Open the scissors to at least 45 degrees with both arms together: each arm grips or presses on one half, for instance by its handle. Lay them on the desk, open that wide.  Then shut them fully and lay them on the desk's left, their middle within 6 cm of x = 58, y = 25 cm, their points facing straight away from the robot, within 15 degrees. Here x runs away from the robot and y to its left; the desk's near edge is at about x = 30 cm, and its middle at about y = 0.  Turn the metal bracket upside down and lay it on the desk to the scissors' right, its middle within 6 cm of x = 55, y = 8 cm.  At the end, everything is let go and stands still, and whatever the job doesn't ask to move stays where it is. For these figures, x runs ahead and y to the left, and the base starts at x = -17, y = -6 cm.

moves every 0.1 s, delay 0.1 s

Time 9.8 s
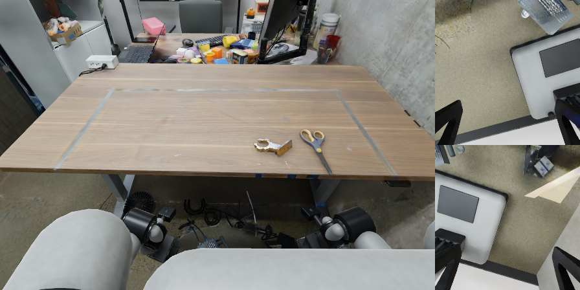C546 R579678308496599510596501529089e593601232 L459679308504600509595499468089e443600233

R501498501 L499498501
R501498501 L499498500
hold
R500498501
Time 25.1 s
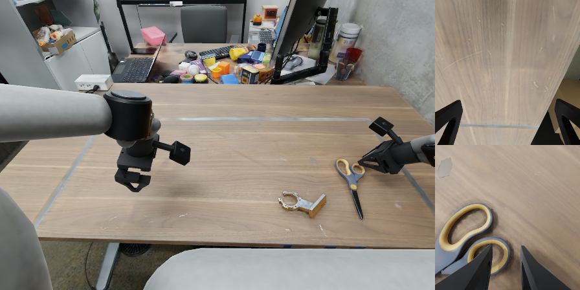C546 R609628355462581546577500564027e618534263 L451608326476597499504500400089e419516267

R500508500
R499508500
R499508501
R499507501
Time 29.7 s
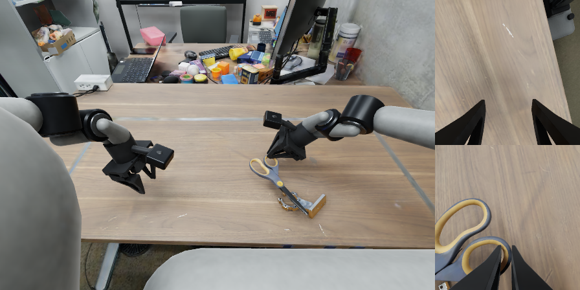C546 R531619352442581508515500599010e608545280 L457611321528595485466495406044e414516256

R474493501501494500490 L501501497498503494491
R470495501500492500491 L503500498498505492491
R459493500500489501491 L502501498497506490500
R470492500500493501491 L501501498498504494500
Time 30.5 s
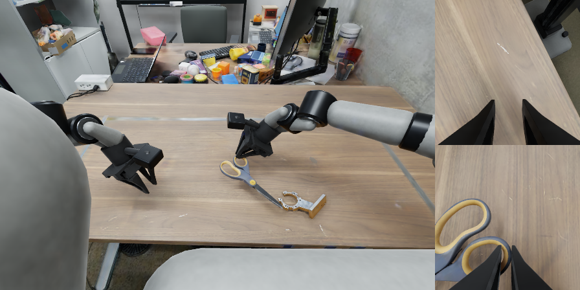C546 R508619351441581496494500600010e596551291 L459614320545586475453499412026e413522261

R473495500500493500491 L515509506498503496500
R470499501500492500491 L523513514499503495500
R459500499501489501491e472512515 L529517516499504494500
R469496496500492502491e482508509 L521511507499503496500
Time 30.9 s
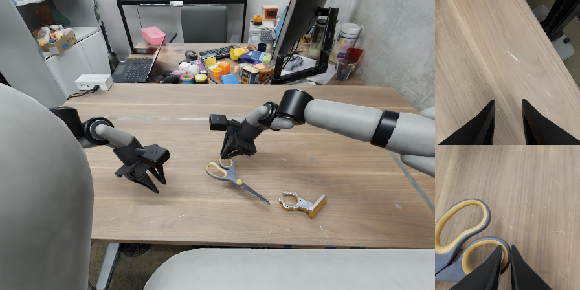C546 R498620351444582490483500599009e589554296 L466619324549582472450500413026e414529267

R481504498500496502491 L517509508
R493514501 L515509512
R493518500500498500491 L517510514
R489511498500497501491 L517509510
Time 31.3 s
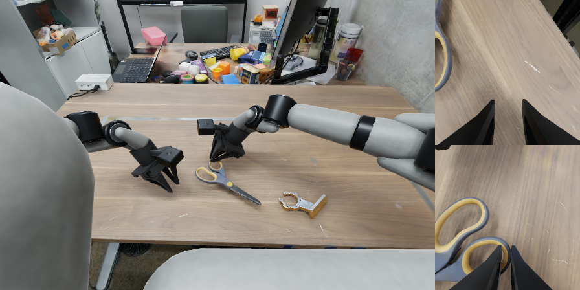C546 R493626351443582489480500598009e584558298 L472623327550581470448500414026e416534272

R490507499 L512507510
R493505500500498501491 L509505509
R494503500 L507502507
R496502499 L503500505
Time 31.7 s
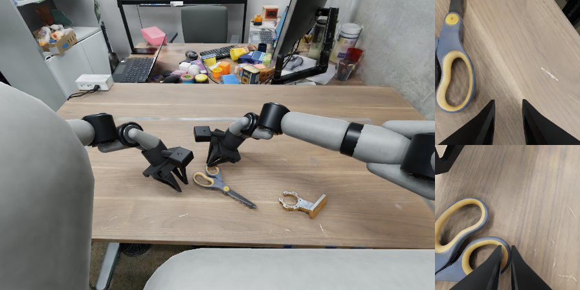C546 R491630351443581488478500598009e581561298 L476626329550581470448500414026e418538275

R496501499 L501499504
R497503499 L500499504
R497503500 L500499503
R497503500 L500499503
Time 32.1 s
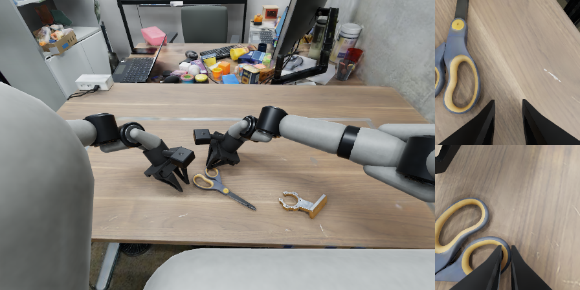C546 R491632351443581487478500597009e580562298 L476626329550581470448500414026e418538276

R499502500 L501499502
L501499502
hold
hold
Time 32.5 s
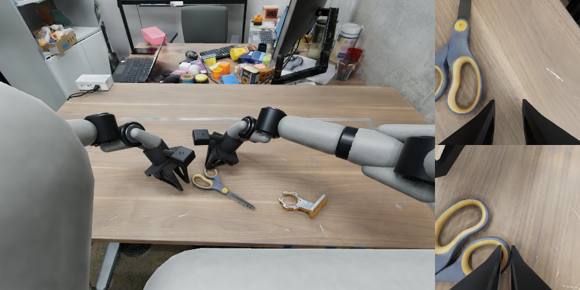C546 R490632351442581487477499597009e580562298 L476626330550582470449500414026e418539276

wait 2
L509502505
L518505509
L523505509
L519504507
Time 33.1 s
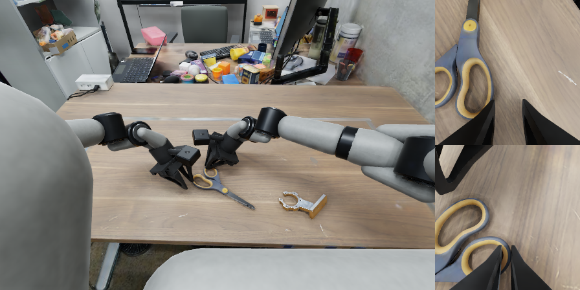C546 R490632351442581487477499597009e580562298 L482628332550582471449500414026e420541278

L513503506500499500500
L508501504
L505503501
L502506499
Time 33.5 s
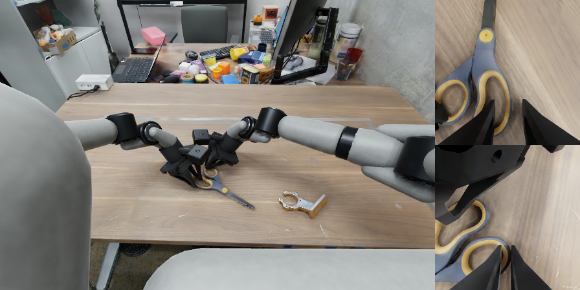C546 R490632351442581487477499597009e580562298 L485629334550582471450500414026e422543281

L501507498
L502506498
L502506499
L502506499
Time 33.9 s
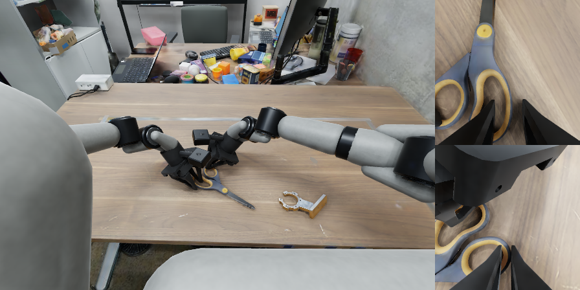C546 R490632351442581487477499597009e580562298 L485633334550582471450500413026e422545281

L502503499500501500474
L502500499500501500474
L502500498499500499487
L502500498499500499491
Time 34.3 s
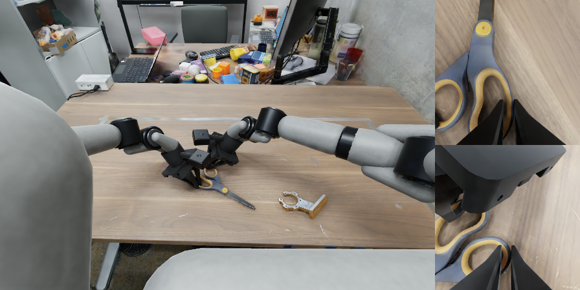C546 R490632351442581487477499597009e580562298 L485633334549582471449500414010e422545282

L502501498499500499491
L502501498499500500491
L502501498
L502501498
L502501498
L502500498
L502501498
L502501498
L502501498
L502501498
L502500498
L502501498
L502501498
L502501498
L502501498
R501497499 L502496498
R500493499 L502492498
R503492501500506500491 L500493494499493500491
